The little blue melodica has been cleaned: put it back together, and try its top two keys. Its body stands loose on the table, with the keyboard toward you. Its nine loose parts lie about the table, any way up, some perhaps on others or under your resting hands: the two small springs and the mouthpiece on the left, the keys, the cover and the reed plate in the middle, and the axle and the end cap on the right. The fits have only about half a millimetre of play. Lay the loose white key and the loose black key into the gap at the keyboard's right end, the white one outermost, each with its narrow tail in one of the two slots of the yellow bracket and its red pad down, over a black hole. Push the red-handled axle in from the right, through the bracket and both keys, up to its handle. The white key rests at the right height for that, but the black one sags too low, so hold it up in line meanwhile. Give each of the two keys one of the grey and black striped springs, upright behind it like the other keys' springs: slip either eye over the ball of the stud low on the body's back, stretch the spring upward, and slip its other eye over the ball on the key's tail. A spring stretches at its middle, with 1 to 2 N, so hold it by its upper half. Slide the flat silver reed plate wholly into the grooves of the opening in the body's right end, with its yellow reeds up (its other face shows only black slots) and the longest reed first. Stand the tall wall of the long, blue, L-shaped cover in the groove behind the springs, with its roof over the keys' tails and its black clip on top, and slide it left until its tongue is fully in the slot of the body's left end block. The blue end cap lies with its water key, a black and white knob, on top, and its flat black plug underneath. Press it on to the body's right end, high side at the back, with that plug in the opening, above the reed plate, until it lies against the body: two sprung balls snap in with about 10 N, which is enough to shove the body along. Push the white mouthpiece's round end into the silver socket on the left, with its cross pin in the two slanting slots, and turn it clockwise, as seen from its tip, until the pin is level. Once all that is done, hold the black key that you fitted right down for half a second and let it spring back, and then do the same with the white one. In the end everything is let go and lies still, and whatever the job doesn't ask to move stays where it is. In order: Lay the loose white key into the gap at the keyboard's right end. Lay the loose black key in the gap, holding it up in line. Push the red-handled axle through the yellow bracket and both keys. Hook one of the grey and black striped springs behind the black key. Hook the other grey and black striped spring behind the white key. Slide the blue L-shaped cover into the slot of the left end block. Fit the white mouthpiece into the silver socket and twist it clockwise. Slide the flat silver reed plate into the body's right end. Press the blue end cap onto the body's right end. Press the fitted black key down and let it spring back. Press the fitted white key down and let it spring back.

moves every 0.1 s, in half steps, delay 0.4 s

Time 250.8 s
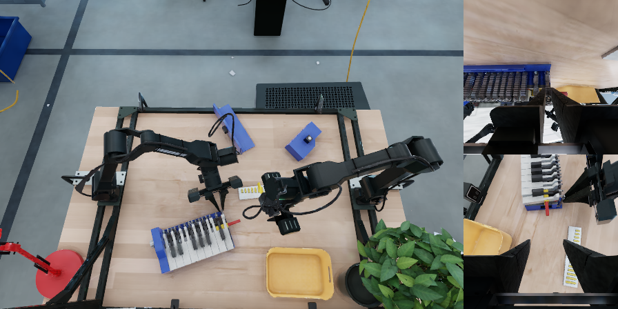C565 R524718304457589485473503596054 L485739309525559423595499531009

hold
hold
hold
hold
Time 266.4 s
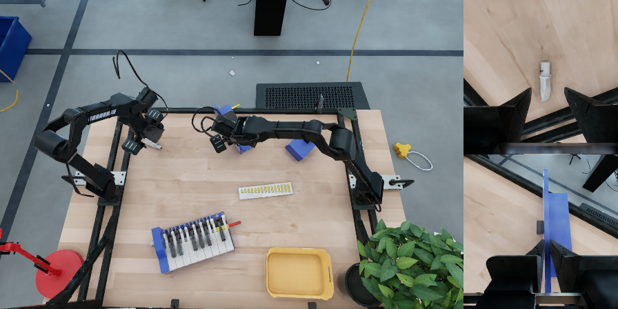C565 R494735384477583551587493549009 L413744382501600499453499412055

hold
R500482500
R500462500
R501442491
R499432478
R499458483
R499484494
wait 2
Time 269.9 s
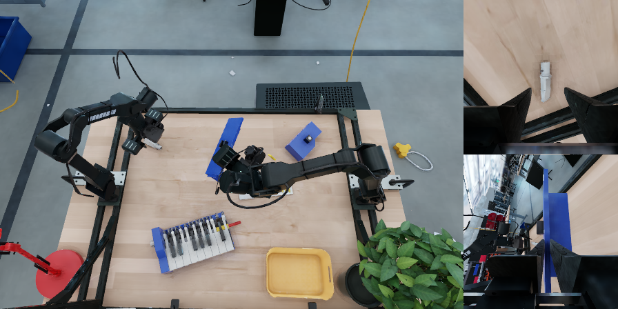C565 R491704347451546574554583484009 L414744382501600499453499412055

hold
hold
L512496503501498497500
L547486508504496485500
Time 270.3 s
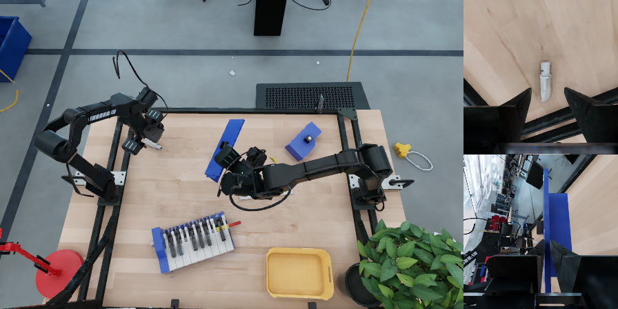C565 R491704347451546574552584483009 L414744382501600499453499412055

L594468512506492467500
L637446509502490454500
L666424496497490442500
L681406475488494437500
L680390449480500437500
L666378426472506440500
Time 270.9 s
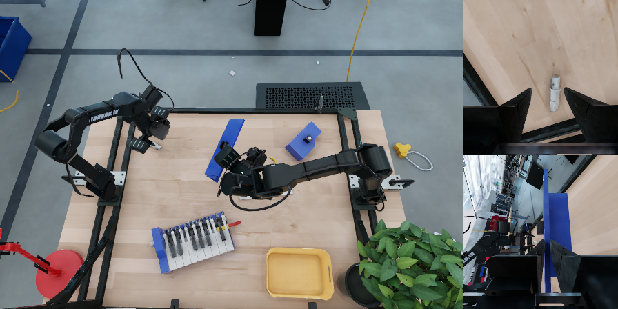C565 R491704347451546574552584483009 L430738384520598502458510410055

L640380411466512447500
L607390410467516458500
L574412423474516470500
L540446452484510483500
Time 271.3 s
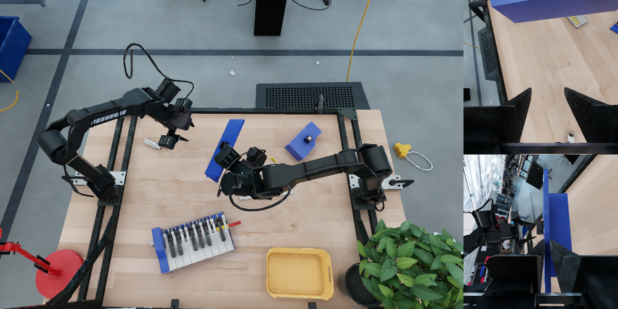C565 R491704347451546574552584483009 L466718375559580492466515407055

L515478480493504494500
L503494497
hold
hold
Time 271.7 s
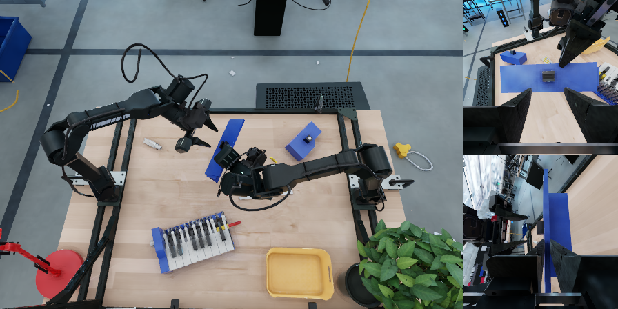C565 R491704347451546574552584483009 L483700360574562472460506408055

hold
hold
hold
hold
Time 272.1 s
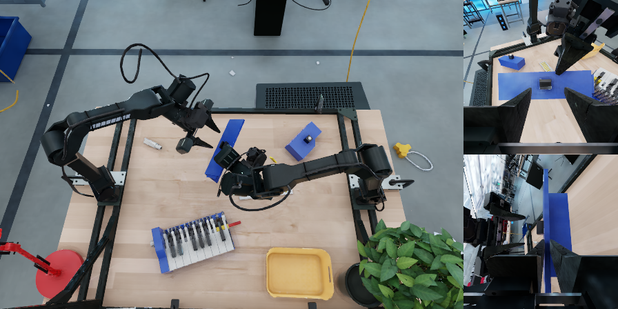C565 R491704347451546574552584483009 L483700360574561472460506408055

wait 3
L510510498499500498487
L516520497497498497487
L512518497497498499492
L512516497
L514514496497500499500
L512512497
L508512494
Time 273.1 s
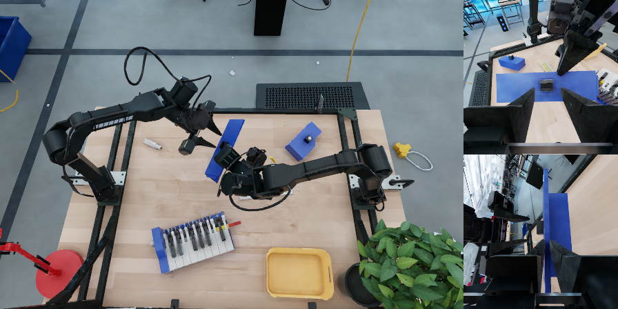C565 R491704347451546574552584483009 L486702359575560472461505408043

L509508496
L507510497
L503506497
L504504498
